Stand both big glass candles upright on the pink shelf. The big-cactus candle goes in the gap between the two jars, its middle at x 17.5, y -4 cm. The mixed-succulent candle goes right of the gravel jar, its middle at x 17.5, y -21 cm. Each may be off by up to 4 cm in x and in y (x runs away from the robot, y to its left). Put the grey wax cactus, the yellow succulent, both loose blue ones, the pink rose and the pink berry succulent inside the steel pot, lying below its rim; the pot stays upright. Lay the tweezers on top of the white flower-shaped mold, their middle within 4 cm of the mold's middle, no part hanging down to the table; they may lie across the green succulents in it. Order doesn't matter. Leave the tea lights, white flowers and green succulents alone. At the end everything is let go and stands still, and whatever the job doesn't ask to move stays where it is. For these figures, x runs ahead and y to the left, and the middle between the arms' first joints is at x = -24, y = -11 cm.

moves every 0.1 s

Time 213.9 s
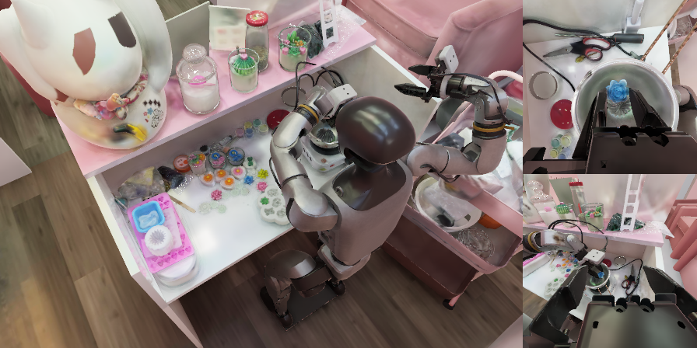C557 R589669436422531554558505581082e632684384 L556720442543585530548507412029e516681391

L500510501
L501509501
L501508500
L500508500
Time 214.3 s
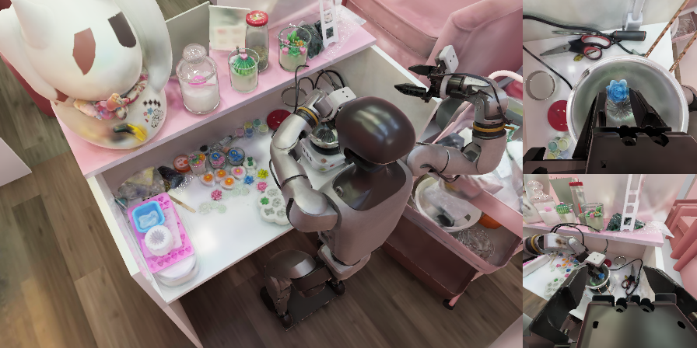C557 R589669436422531554558505581082e632684384 L556722442543585530548507413029e516682391

L500508500
L501506500
L502503500
L501502500
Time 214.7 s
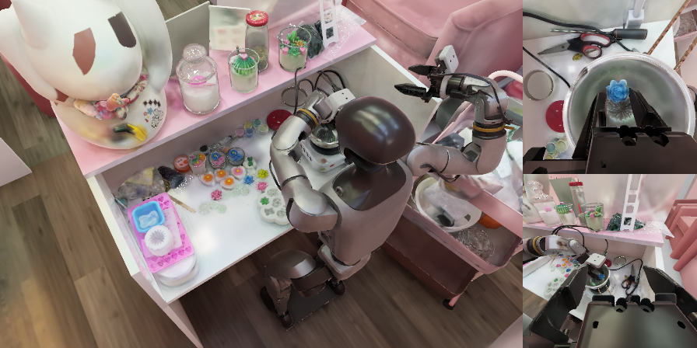C557 R589669436422531554558505581082e632684384 L556724442543585530548507412029e516683391

hold
hold
hold
hold
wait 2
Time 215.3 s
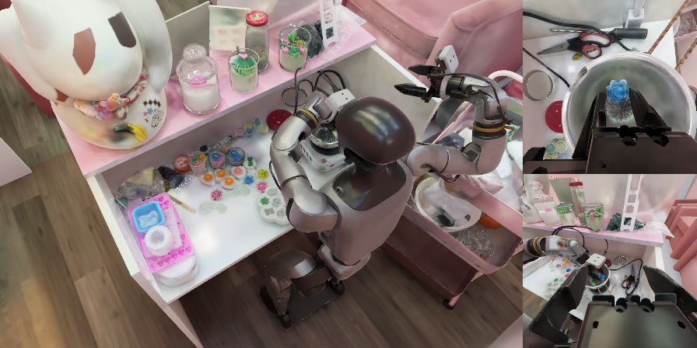C557 R589669436422531554558505581082e632684384 L556724442543585530548507412029e516684391

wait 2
L501500500500500500514
L501500500500500500512
L500500500500500500510
hold
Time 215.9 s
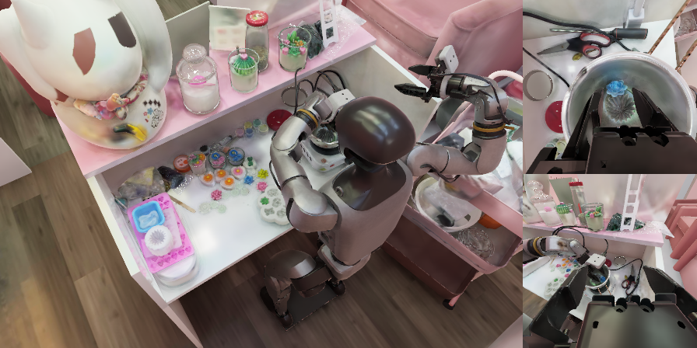C557 R589669436422531554558505581082e632684384 L556724442543585530548507412040e516683391

hold
hold
L500489500
L500479500
L496465497
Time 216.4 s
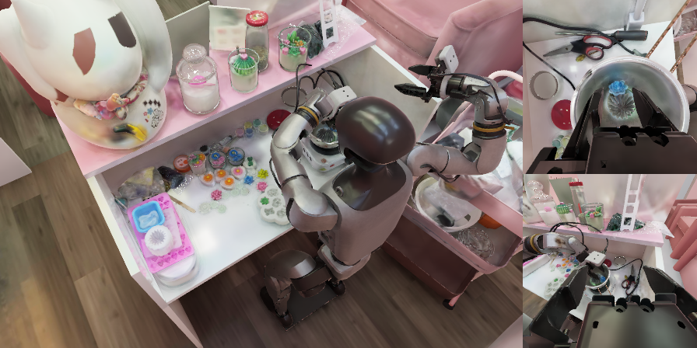C557 R589669436422531554558505581082e632684384 L556720443541585531548509413040e515681391

L492457495498499498500
L480466488496498498500
L474479483494498498500
L467487480494498498500
